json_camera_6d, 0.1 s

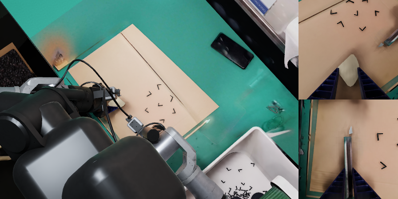R -5 141 1109, -22 -2 98, 67 -73 14, 16. L -129 10 1132, 63 5 77, 13 97 -18, 41. Camera 1149, 0 -17 -98
{"right": {"position": [-0.005, 0.141, 1.109], "rotation": [-0.710, -0.683, -0.174, 0.669, -0.730, 0.136], "gripper": 0.016}, "left": {"position": [-0.129, 0.010, 1.132], "rotation": [0.761, -0.217, -0.611, 0.134, 0.975, -0.179], "gripper": 0.041}}

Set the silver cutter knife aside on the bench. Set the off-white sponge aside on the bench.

{"right": {"position": [0.043, 0.120, 1.099], "rotation": [-0.591, -0.790, -0.160, 0.786, -0.609, 0.104], "gripper": 0.000}, "left": {"position": [-0.133, -0.037, 1.127], "rotation": [0.737, -0.306, -0.602, 0.254, 0.952, -0.174], "gripper": 0.037}}
